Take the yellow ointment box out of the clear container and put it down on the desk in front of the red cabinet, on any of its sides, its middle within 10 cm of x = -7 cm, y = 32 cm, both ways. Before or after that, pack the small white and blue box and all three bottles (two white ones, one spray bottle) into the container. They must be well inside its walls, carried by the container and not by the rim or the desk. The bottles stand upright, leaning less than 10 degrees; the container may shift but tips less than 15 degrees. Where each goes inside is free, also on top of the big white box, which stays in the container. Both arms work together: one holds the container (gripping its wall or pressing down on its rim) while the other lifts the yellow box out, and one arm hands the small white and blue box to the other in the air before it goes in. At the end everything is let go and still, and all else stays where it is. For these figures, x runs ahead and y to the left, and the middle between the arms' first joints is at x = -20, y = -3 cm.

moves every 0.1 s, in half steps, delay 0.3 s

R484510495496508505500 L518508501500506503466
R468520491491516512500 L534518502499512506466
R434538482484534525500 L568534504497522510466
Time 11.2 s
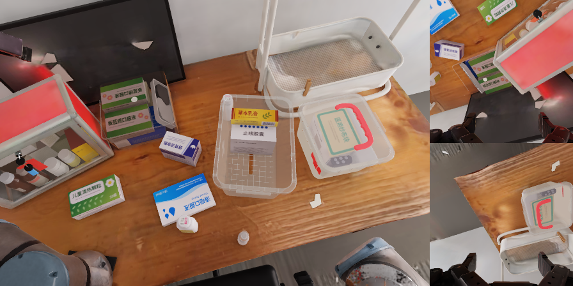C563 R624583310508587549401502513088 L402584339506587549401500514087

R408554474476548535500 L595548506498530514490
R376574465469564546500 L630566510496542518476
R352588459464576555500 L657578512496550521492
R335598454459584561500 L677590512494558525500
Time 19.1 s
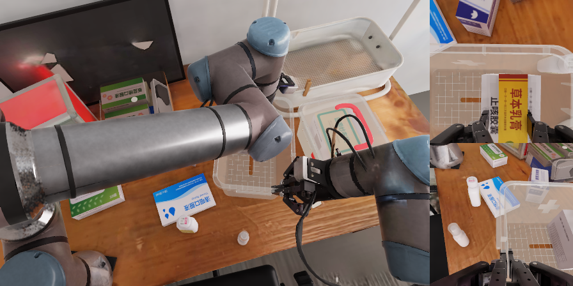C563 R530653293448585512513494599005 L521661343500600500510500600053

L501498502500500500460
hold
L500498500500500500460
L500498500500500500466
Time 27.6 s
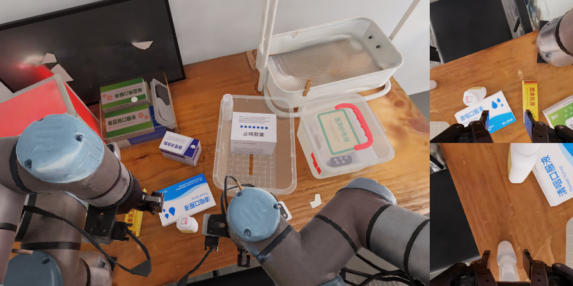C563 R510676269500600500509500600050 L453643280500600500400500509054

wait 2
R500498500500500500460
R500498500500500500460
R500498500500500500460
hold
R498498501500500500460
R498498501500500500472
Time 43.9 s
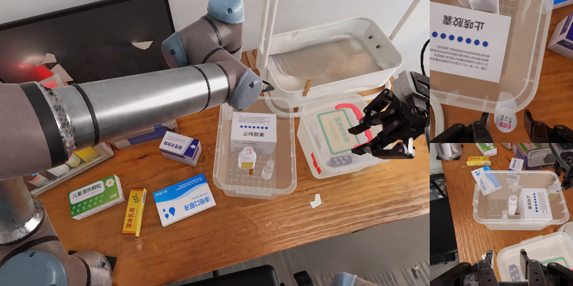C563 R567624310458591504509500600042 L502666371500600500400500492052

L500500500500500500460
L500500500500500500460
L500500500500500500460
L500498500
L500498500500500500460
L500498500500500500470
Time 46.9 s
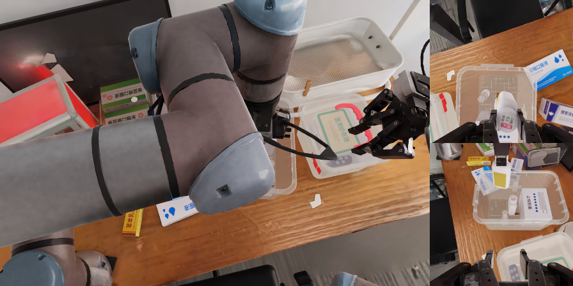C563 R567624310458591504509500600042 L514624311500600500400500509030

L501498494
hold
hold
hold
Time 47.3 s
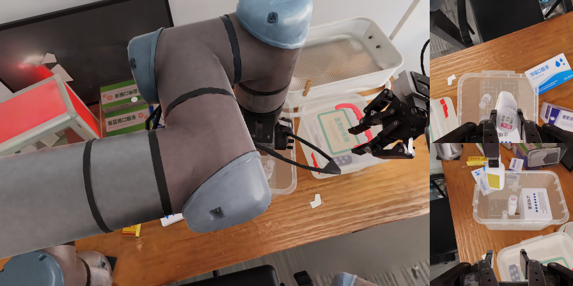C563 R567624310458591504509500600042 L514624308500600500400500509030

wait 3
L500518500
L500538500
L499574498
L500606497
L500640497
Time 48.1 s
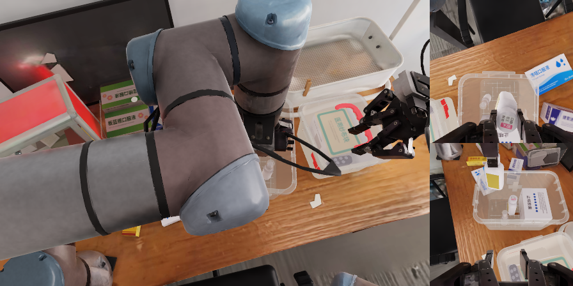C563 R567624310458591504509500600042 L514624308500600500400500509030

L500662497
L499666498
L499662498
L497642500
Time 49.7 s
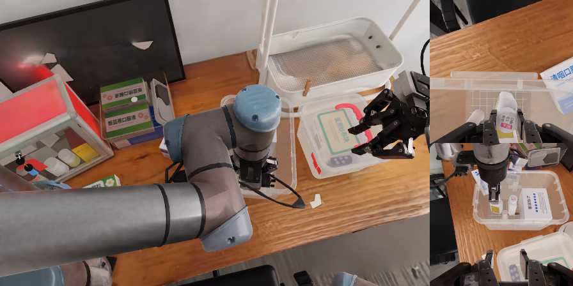C563 R567624310458591504509500600042 L514665307500600500400500509030

hold
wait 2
L500498500500500500540
L500498500500500500540
L500498500500500500540
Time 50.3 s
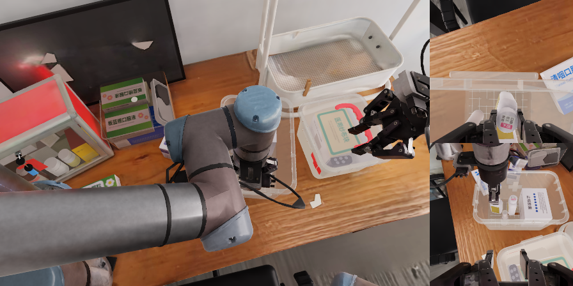C563 R567624310458591504509500600042 L514665307500600500400500509030

L500498500500500500540
L498476501500500500539
L497456502500500500523
L484420512500498500508
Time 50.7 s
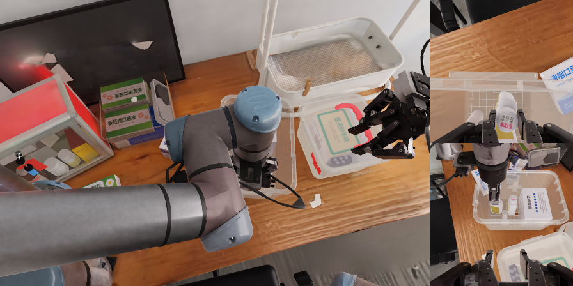C563 R567624310458591504509500600042 L514666307500600500400500509041

L473392520
L458392531508468504500
L450400537514440509500
L442418543521412512500
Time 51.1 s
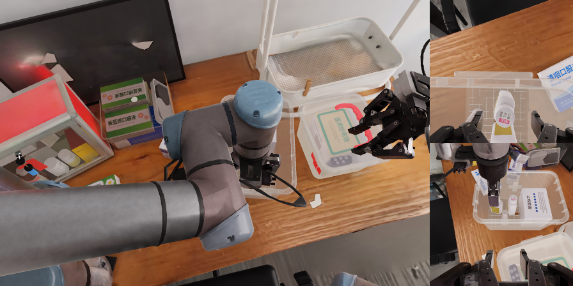C563 R567624310458591504509500600042 L513661307499600500400499509071

L438434547525396516500
L431448552528386517500
L427458553529382518500
L424472555529382518500
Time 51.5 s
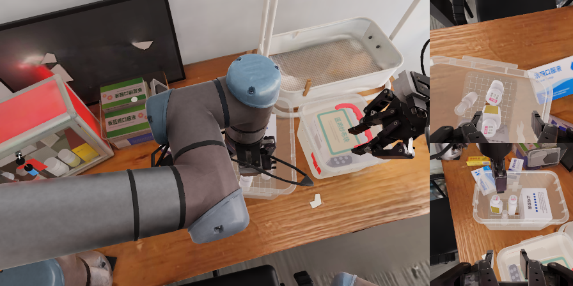C563 R567624310458591504509500600042 L508649312496600504401496488072

L421482555530380517500
L421498552530382517500
L423512551529382518500
L419538549524404515500
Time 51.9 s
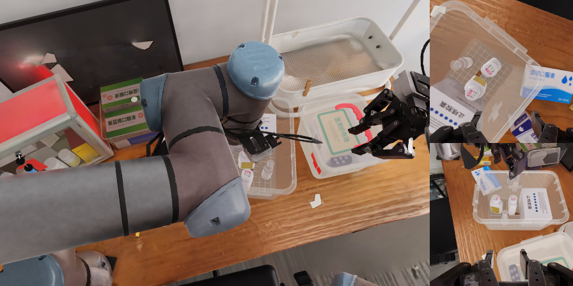C563 R567624310458591504509500600042 L499644318484598511418493443072

L414562549518428511500
L422580543510454507500
L428594537506474505500
L445588527502486503500
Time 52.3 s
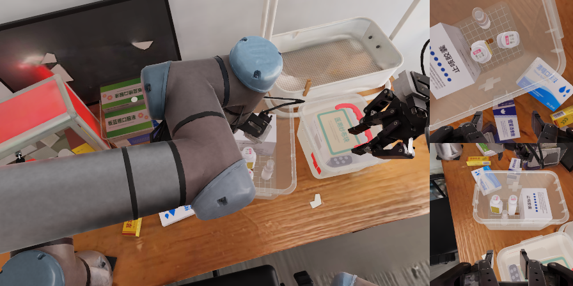C563 R567624310458591504509500600042 L490645324472595512454497411072

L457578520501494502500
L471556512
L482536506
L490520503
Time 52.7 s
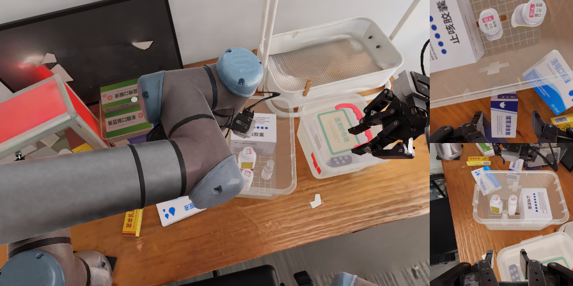C563 R567624310458591504509500600042 L482654328468594511467500406072

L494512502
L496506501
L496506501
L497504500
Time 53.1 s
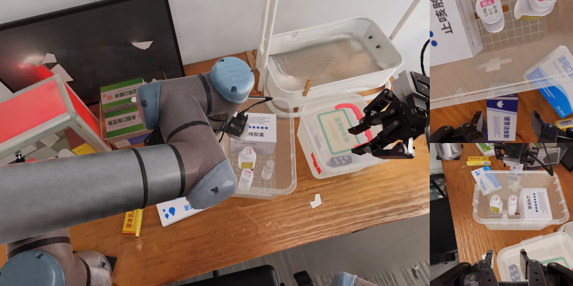C563 R567624310458591504509500600042 L479659329468594511468500405072

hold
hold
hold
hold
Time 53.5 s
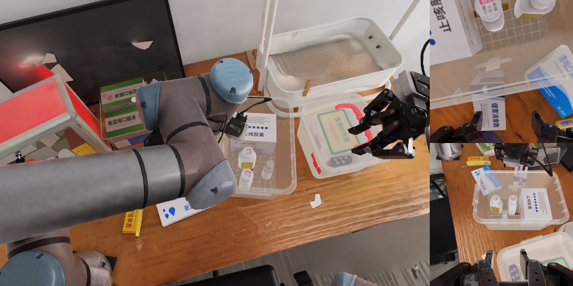C563 R567624310458591504509500600042 L479660330468594511468500405072

hold
L495506506497498490512
L490512513493498478512
L478528527486494455512
L468538537482492436512
L462548543478490424505
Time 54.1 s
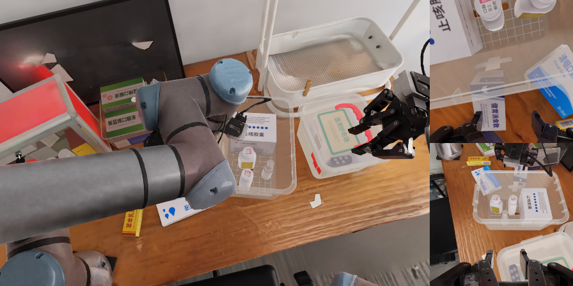C563 R567624310458591504509500600042 L479661330468594510468500405072

L460552547476490415500
L462560546481492432500
L462566546487494450500
L471564534494496469500
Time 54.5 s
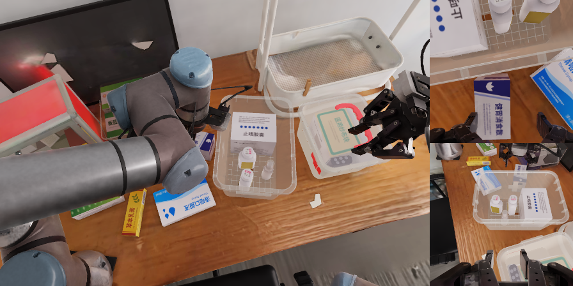C563 R567624310458591504509500600042 L475665333490599502471499404084

L479558526497498482500
L486542515498500491500
L493526508
L497514502
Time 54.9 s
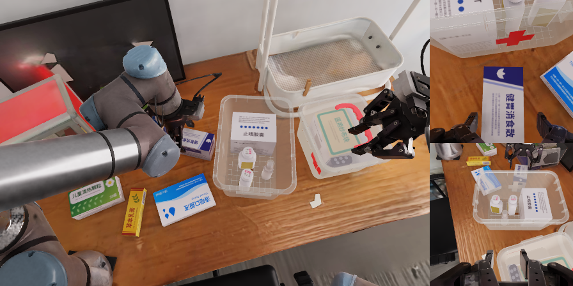C563 R567624310458591504509500600042 L471673339514599496474500403084

L498508501
hold
hold
hold
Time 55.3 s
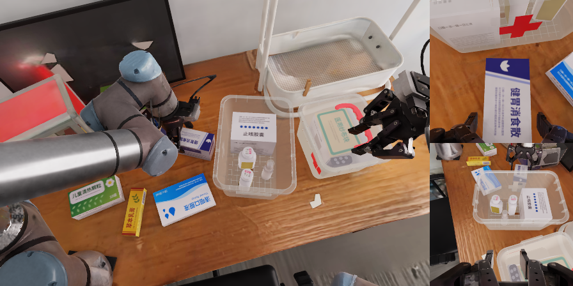C563 R567624310458591504509500600042 L470677340517599495474500403084

hold
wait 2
R501500502500500500540 L500498500500500500460
R501500502500500500540 L500498500500500500460
R500500500500500500540 L500498500500500500460
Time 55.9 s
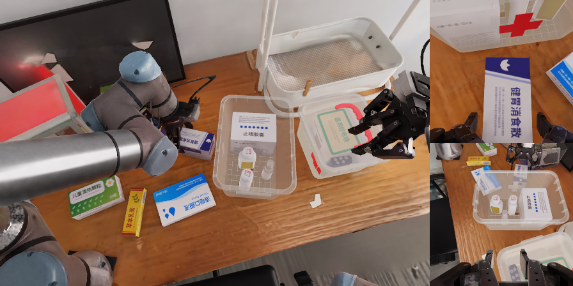C563 R567624310458591504509500600042 L470677340517598495474500403084

R500500500500500500540
R484498509501500502533 L500498500500500500460
R469494518501500504517 L500496500500500500460
R438488537502500506500 L501480502500500500460
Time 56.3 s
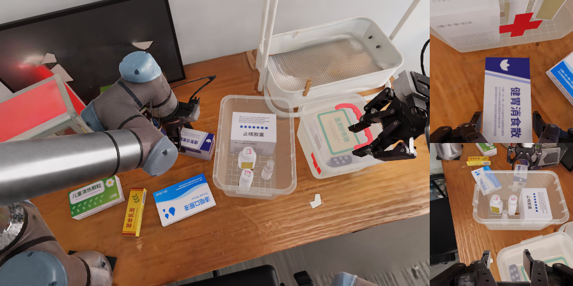C563 R567624310458591504509500600059 L470677340517598495474500403066

R408482551503500510500 L501462502500500500460
R377478570502500513500 L501426502502500499460
R351474582502500516500 L501398502
R331470592502500519500 L501360502
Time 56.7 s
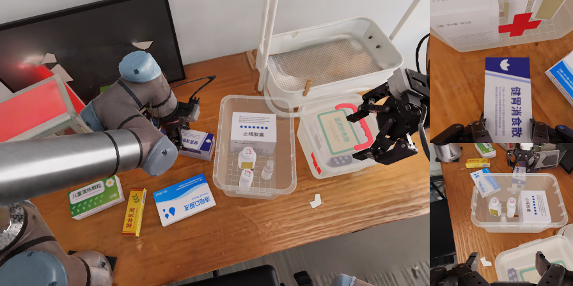C563 R564623312457590504509500600083 L469677340516598495474499403054

R319468599502500519500 L501334502
R316470598502500519500 L503316500
R315472597502500519500 L504308502
R326480588502500519500 L525324506500494500490
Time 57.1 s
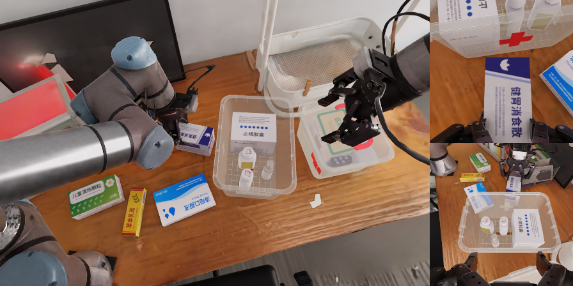C563 R548620321451587505510500600084 L470666340517598495474500403054

R337488580502500516500 L544344512500490500490
R359500566501500512500 L565388516500480500490
R378510554500498507500 L577424519500472500490
R406518538 L573458517500472500490
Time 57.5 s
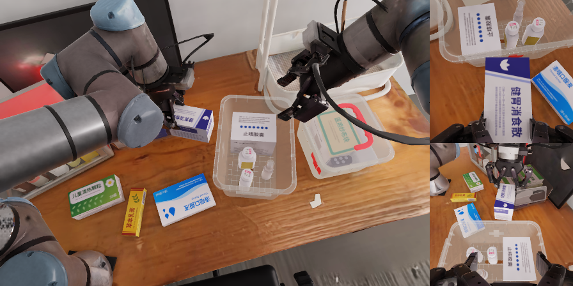C563 R527617333445583506510500600084 L471644341517598495474500403054

R428524527 L565482516500474500490
R452518516 L547494512500482500490
R470512507 L532498509500488500490
R482506503 L519500506500494500490
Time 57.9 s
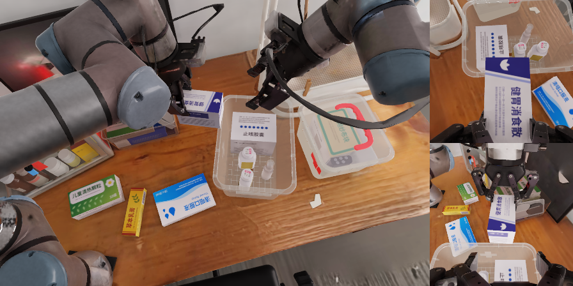C563 R512618340442581506510500600084 L479633343517598497484500401054

R491504502 L511500504
R494502499 L507502502
L504502502
hold
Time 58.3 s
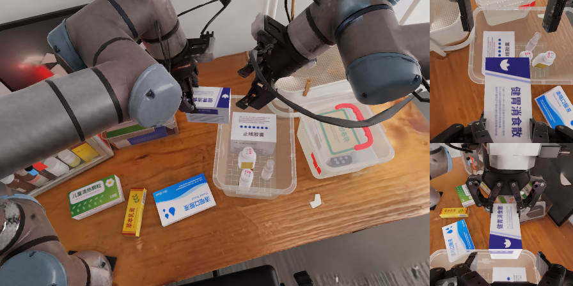C563 R508620342442581505509500600084 L483632344517598498490500401054

hold
hold
R487516502
R475534504
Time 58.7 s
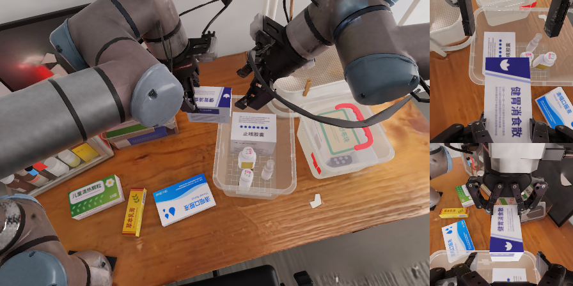C563 R507620342442581505509500600084 L483632344517598498490500400054

R459554506
R448568507
R449566506
R454560505
R468542501
R480528500
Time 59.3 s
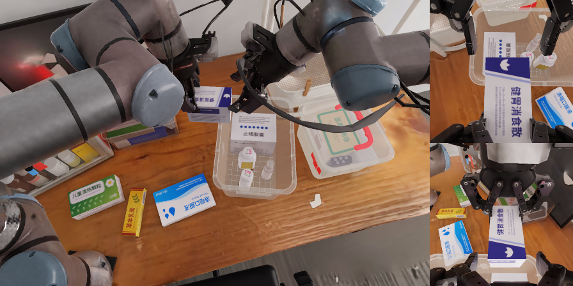C563 R503625342442581505509500600084 L484632344517598498490500400054

R490516500
R496510501
R499506498
R500504500
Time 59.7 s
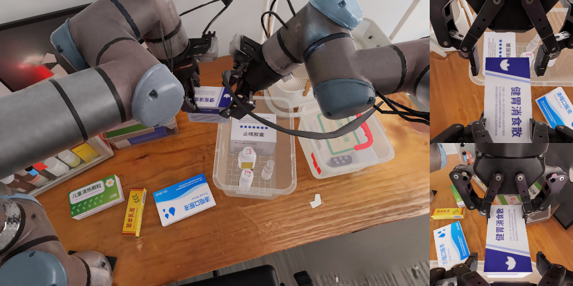C563 R499631343442581505509500600084 L484632344517598498490500400054

hold
hold
hold
R502498499500500500460
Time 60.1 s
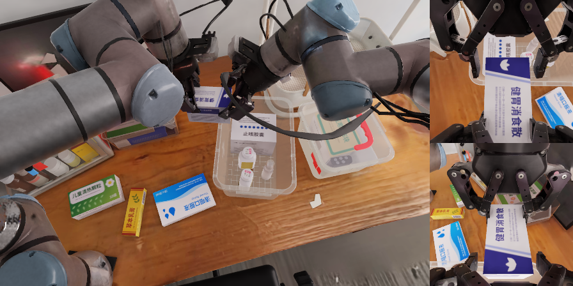C563 R498632343442581505509500600084 L483632344517598498490500400054

R502498499500500500460
R502498499500498500460
hold
R500498500500500500460
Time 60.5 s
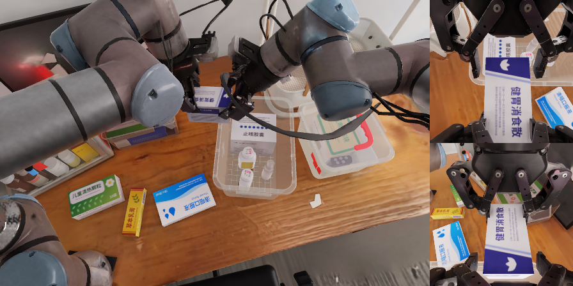C563 R498632343442581505509500600084 L483632344517598498490500400054

R501496502500500500460
R498496501500500500460
R498496501500500500460
R498496501501500502460
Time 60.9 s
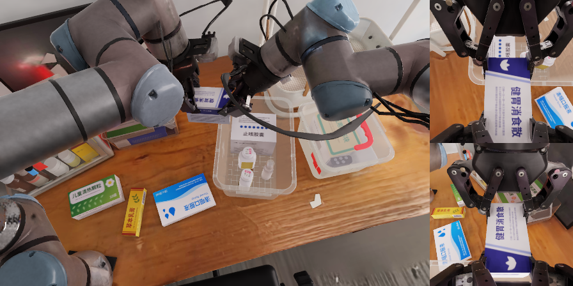C563 R498632343442581505509500600055 L483632344517598498490499400054

hold
hold
hold
hold
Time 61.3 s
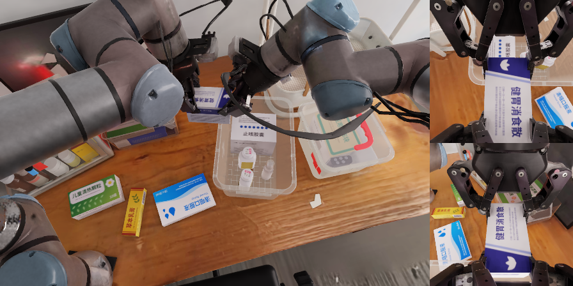C563 R498632343442581505509500600055 L483632344517598498490500400054

hold
hold
hold
hold
L502500499500500500533
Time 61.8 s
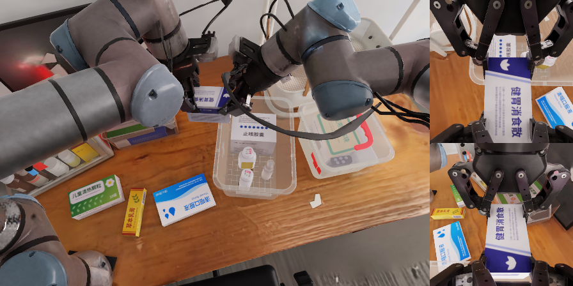C563 R498631343441581505509500600055 L483632344517598498490500400054

L502498499500500500533
L502498499500500500533
L502498499500500500533
L499482498500500500532
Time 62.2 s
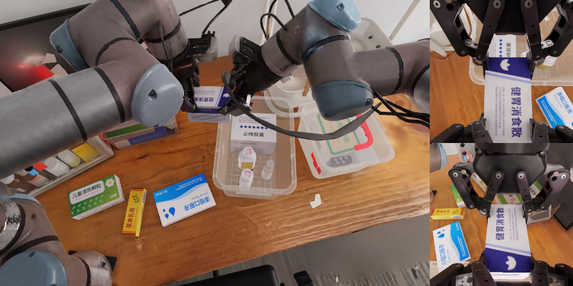C563 R498631343441581505509500600055 L483632344517598498490500400054

R502506499 L496466498500500500516
R502506499 L486438501
R502506499 L476414505
R520506500 L453410518
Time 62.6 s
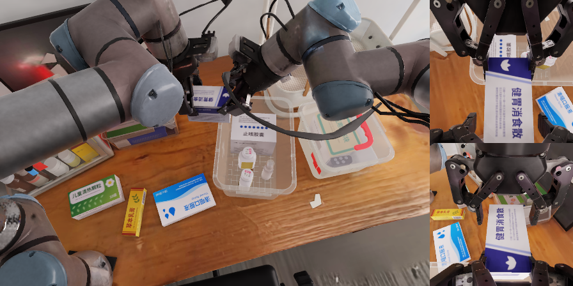C563 R498631343441580505509500600055 L483632344517598498490500400087

R537506500 L433414528
R572508499 L422432533
R602506499 L419450536
R622506499500502500490 L431466532
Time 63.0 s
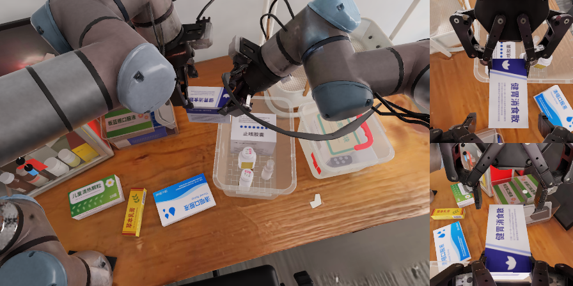C563 R499632343441581505509500600055 L480623345517599499490500400087

R634508499 L442476526
R629508498 L460484517
R619506498 L476490511
R596504498 L486494505
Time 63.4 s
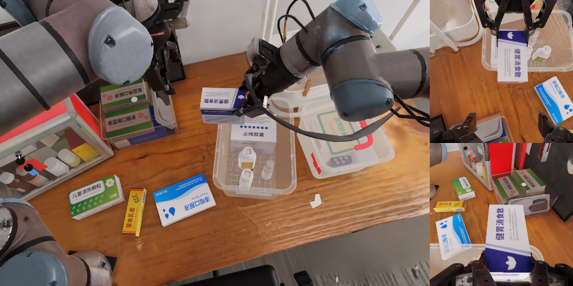C563 R509633342442581505509500600055 L471617349517599499490500400087

R576504498 L494498502
R552502499
R531500502
R517498502
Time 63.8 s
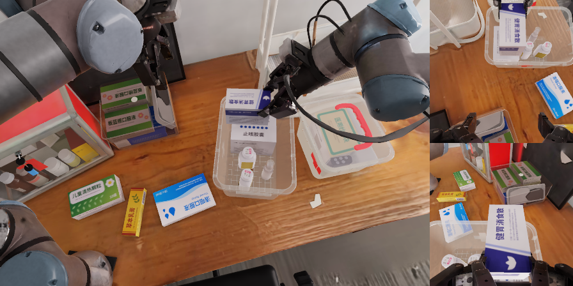C563 R524634342442581505509500600055 L468615351517599499490500400087

R508496501
R504496502
R503496500
hold
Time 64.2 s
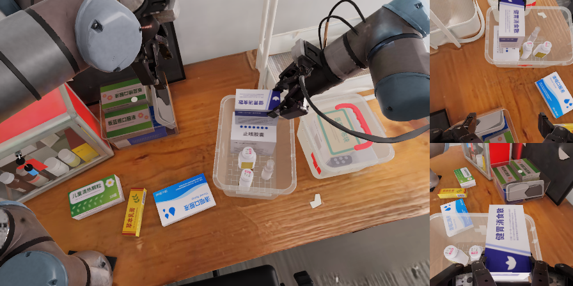C563 R528635342442581505509501600055 L467615351517598498490500400087

hold
hold
hold
hold
